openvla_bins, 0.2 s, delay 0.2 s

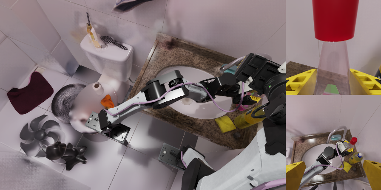R 305 -49 397, 41 -39 83, 85 49 -19, 94. L 492 -9 721, 99 10 -3, -11 93 -36, 49. Camera 814, 0 -36 -93

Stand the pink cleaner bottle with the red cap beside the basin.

128 128 128 128 128 128 255 128 129 131 128 129 129 20
